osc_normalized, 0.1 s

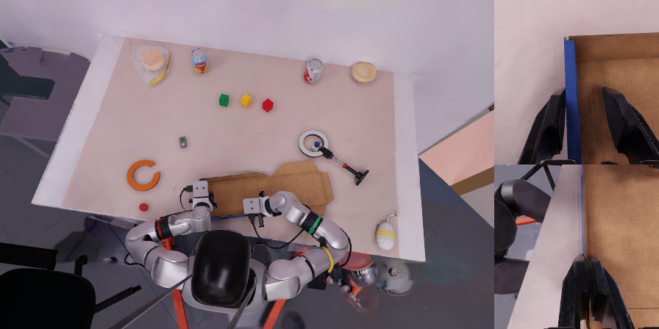R 211 -36 39, -14 63 -76, 98 22 0, 3. L 273 125 26, 69 12 -71, 18 -98 2, 35. Camera 2 -39 1057, 36 2 -93, 10 -99 2

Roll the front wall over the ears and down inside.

[0.000, 0.000, 0.000, 0.000, 0.000, 0.000, 1.00, 0.000, 0.002, 0.000, 0.000, 0.000, 0.000, 0.16]
